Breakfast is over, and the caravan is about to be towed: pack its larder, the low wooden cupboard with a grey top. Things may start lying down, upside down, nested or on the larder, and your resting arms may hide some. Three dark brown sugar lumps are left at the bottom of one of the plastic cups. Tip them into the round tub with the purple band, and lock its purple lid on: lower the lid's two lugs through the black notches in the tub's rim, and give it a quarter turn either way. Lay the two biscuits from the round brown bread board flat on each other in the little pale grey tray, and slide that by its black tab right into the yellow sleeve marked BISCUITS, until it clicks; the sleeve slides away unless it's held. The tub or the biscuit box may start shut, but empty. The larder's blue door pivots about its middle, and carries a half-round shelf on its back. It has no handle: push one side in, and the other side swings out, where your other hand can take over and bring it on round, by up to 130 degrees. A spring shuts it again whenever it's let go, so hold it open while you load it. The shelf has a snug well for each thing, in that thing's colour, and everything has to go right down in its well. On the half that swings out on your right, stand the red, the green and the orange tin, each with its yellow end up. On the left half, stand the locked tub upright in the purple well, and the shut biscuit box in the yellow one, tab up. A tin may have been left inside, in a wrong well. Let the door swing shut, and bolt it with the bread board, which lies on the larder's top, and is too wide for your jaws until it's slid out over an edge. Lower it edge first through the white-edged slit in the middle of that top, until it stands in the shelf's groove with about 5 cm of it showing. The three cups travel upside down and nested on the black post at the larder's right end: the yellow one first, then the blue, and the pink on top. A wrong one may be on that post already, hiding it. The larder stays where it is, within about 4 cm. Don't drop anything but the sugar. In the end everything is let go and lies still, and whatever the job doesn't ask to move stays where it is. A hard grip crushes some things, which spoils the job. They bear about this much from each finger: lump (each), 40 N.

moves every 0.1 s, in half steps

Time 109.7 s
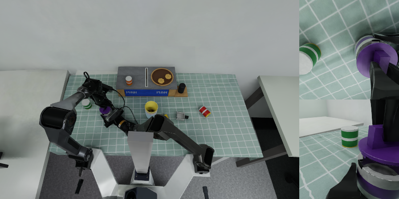C558 R435728363424512563564501577067 L437717361499600502590502456013

R502500499499500498524
R500500500499500498524
R500498500500500500519
R498490501
R497490499
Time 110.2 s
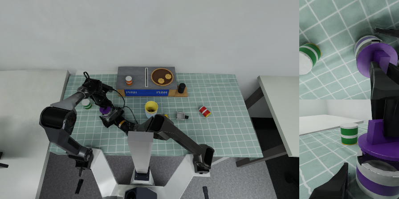C558 R435729363424514563564501577090 L438717361499600502590502456013

R497490499
R498490501
R500492500
R500492500
R514486487 L472500490500490500490
R529478477 L443500479501480502490
R527480477 L445502478499482503490
R528470479500502504500 L439504474499480503490
R533458481499504507500 L430504473499478503490
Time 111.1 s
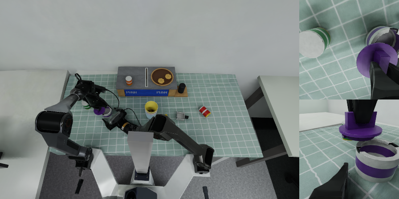C558 R441729358424517563563499577090 L428716358499600502595502468013

R525458487499504509500 L443504479499482503490
R526442500497506514500 L445516478499484503490
R533430510493510518500 L442528477499482503490
R539416520488514523500 L450548480499486503490
R544408531484516524500 L467560488501490502490
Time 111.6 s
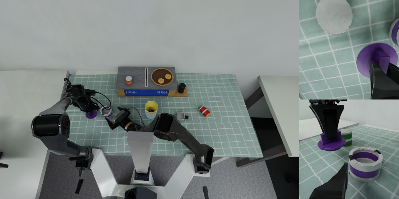C558 R447720357426515565567506574090 L418720353499600501598501482013

R534426529487514521500 L481550495
R534430533484514520500 L488546498
R536430534483514520500 L494542501
R539428535481514521500 L496540500
R544424536480514524500 L497534497
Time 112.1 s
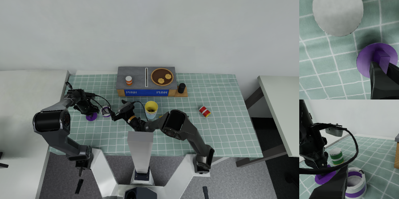C558 R454706364431513571572521566090 L416727353499600502599502483013

R547424534479516527500 L497528497
R544430531480514524500 L497522497
R549432529479514527500 L497518497
R557432528479516528500 L498514496
R551442524481514526500 L498514494
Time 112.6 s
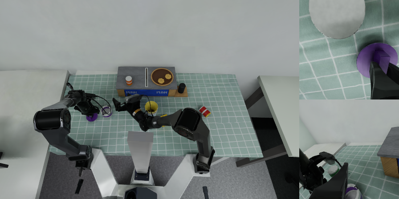C558 R464693369436512576573541555090 L416729353498600502599502483013

R557444521479514528500 L498512494
R563444521478516531500 L498512494
R553456517482512525500 L498510496
R555458516481514528500 L499506498498500501521
R560462513482514529500 L497504499498500501521
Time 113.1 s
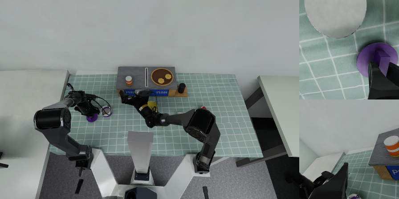C558 R475684372442511581570559542090 L416731353498600501598502483024

R569464514479516533500 L499502498498500501515
R574464514478516535500
R575470512479516537500
R576472509480518539500
R575478507481518541496 L505474502502500499500
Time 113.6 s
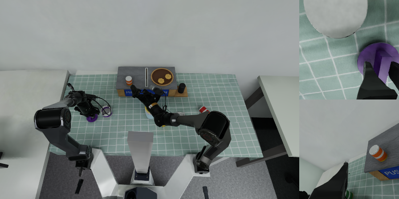C558 R490680374449512585558578524089 L416731353498600501598502482032

R577478506481518541500 L509450505
R579480506483520542500 L525428509506502499500
R578478504485520541500 L540420507506502499500
R554480503492514532500 L534442503
R547480504495512528500 L544448501506502498500
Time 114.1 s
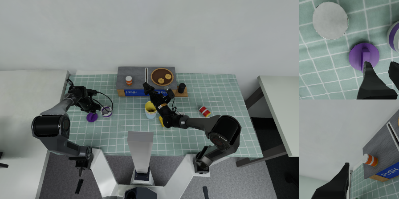C558 R503679375457512590541591507087 L421720355498600505598503481032

R546480502494512527500 L556448500507504497500
R552482500495514528500 L570440501511504495500
R554482499494514531500 L575442503511504495500
R556484498494514531500 L579446501513504494500
R556484498494514531500 L581450500514506496500
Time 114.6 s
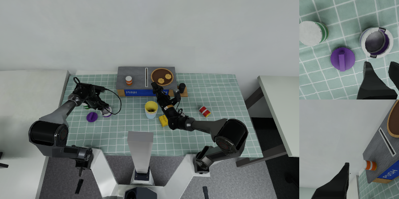C558 R513679374463512592526597498087 L435710356500599513597503476032

R555484496494514531495 L580452498514506496500
R555484496494514533495 L582456498514504496500
R552484495496514532500 L579458497513504494500
R554486494496514532500 L581460496513504494500
R555488492496514532500 L583462495515504494500
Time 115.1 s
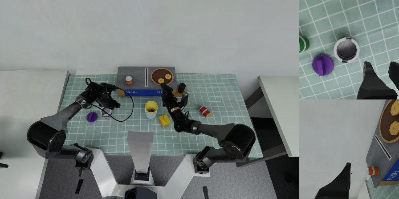C558 R523679372469511594507599491082 L452704356504598521596503472032

R553488492496514532500 L578466495515504494500
R549488492497514529500 L579470497515504494521
R549488492497514529500 L583472501517504493521
R551488491498514531500 L589474505518504490510
R539488494499510524500 L566482507514502492500
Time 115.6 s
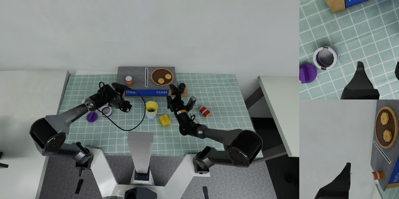C558 R533679370475511596489598486082 L468700354507595530595503468053

R536490493499510524500 L569486508514504492531
R539490490500510526500 L577490508515506494531
R545490487499512529500 L591490509517508493516
R535490491501510523500 L569490508514504492500
R535490491501510523495 L569492508514504492512
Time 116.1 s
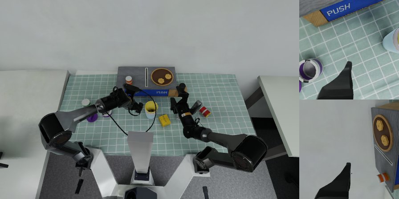C558 R539680368479510597475595484081 L482700355511592537593503464087

R539492490500512526495 L577494506514504492512
R543492488501512528500 L587494504513506490506
R535492491501510523500 L567492504511504491500
R522490495502506514500 L558492503509504492500
R511486500504504509500 L551494502508504494500
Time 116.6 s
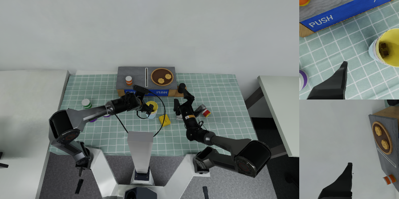C558 R545681366484510598463591484078 L494700356515589542592503462095

R504488500504502505500 L551496502508504494500
R504488500504502505500 L544494501507502495500
R504488500504502505500 L538492501506502493500
R505488502504502505500 L531492502506502493500
R504490500 L529492501506502493500
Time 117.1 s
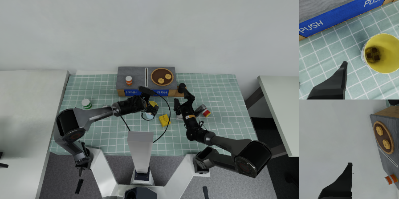C558 R545680366484509598461591486078 L502702356517588545591503460095

R503492501 L529492501505502496500
R502496499 L529492501505502496500
L527492502505502496500
L520492500
L515490500
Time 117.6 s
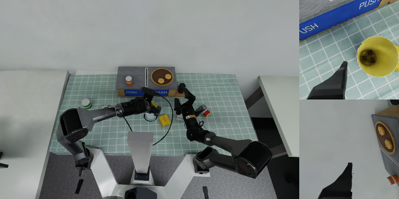C558 R546679366485508599460591487078 L505702356518587546591503459095

L512490502
L510488502
L510490502
L510490502
L507492501
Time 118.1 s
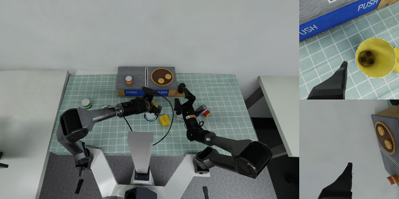C558 R546680366485508599460591487078 L506701356519586547591502459095

L504494500
hold
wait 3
L504518509
L507536521499498498500
L507544525
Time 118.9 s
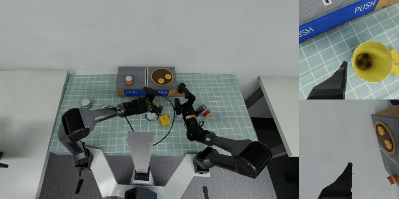C558 R546680366485508598460591487078 L508703357521586547591501458095

L504546524
L497536519
L495526513
L492518508
L490512507
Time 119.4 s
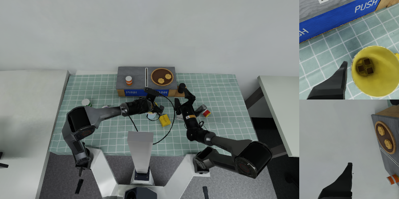C558 R546680366485508598460591487078 L510708360521585547591500458095

L489510505
L489510505
L488510503499498503460
L488510503499498503460
L492508501499498503460
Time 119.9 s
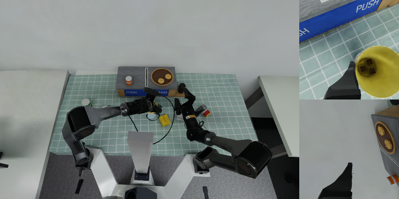C558 R546680366485508598460591487078 L509708360521586547591500459075

L494506501499500503460
L494506501499500503460
L494506501499500503460
L496506500
L496506500
L496492500
L496476500
L496456500
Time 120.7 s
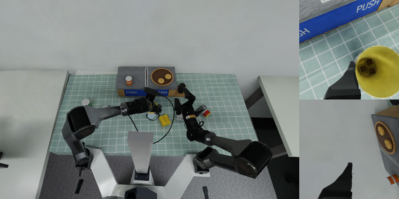C558 R546680366485508598460591487078 L509708360520586547591501459075

L497436499
L503414497502500495490
L506400498503500492490
L506396498501500493490
L505396496
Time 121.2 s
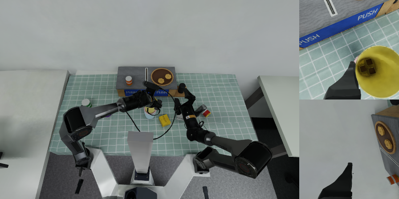C558 R546680366485508598460591487078 L508695361518587547591502460075

L504424494
L503452492
L504470494
L506474493502502495490
L507474495502502495490
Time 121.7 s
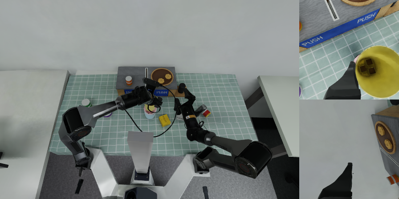C558 R546680366485508598460591487078 L507690361518587546591503459075

L507474495501502493490
L507478495502502495490
L505484496
L503492497
hold
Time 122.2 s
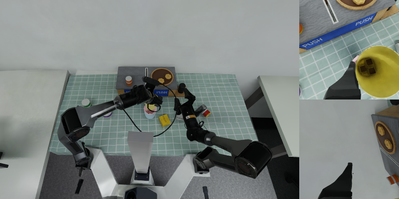C558 R546680366485508598460591487078 L508687361520586547591501459075

hold
hold
L498502494497496484490
L494504492496494469490
L492504491493492459490
L491502495493488453490
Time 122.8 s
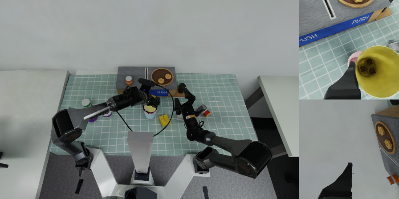C558 R546680366485508598460591487078 L506687358531584545591487461075

L488498497495486452490
L488496497495484452490
L483494496496482454490
L482492499496482454490
L481492497497480453490
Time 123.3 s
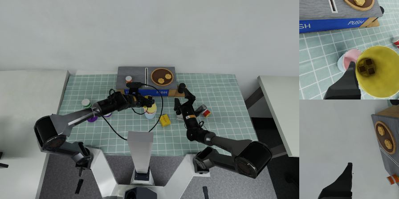C558 R546680366485508598460591487078 L503686356548574547588462471075

L482490499498480455490
L481490497499480452490
L480490498499480452490
R472510490497490499500 L480492500499480457490
R446520480497482497500 L481492502501482462490
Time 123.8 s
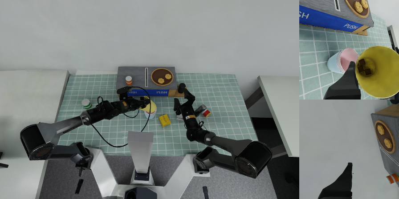C558 R544680365482508598461591486078 L498685354562558553575436483075

R427526472495476498500 L482490503501484467490
R423530468494474496500 L477490503501482467490
R425532467492474497500 L473492503502480464490
R437530470494480496500 L476494504502480469490
R435526471494480496500 L471494504504480468490
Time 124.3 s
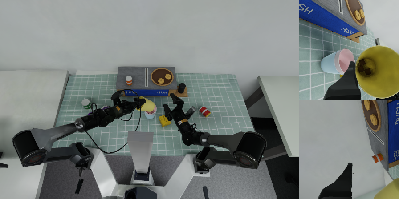C558 R528684358464511593467591477078 L494684354566545560561421492075

R429522467494478496500 L466494502506478467490
R444516476495484498500 L471494504505482472490
R439512478497484497500 L471494504505484476490
R430508478497482497500 L468494501505484476490
R423506477497480497500 L467496499505482476490
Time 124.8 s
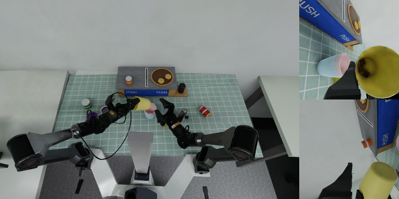C558 R515687352451514586473591470078 L487683353565533569547412497075

R440506482497486497500 L474498500505486481490
R447506488498488494500 L473498503506486482490
R451504493498490494500 L473496503506488484490
R455504495498490494500 L475496502505488487490
R459504496496492495500 L477496503503490488490
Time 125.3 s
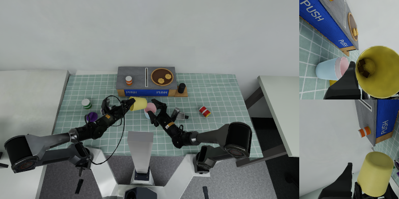C558 R506686351445514582475592468078 L482683353562525574539408499075

R464506496496492495500 L479498502504492489490
R467506494498492494500 L482498503505492491490
R470508496498492494500 L484496503504494494490
R469506494498492494500 L486496502504494494490
R469506494498492494500 L486498502504494494490
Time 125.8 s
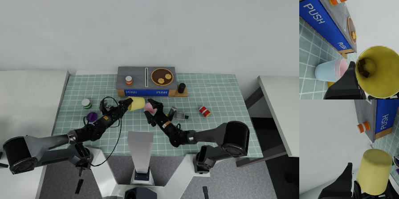C558 R501685351443515581477591467078 L480683353560522577535406499075

R472506495498494494500 L486500502504494494490
R478508494499494494500 L488498503504494494490
R485508496499496494500 L493498503503496497490
R488510497498496494500 L494498502
R488508497 L494498502
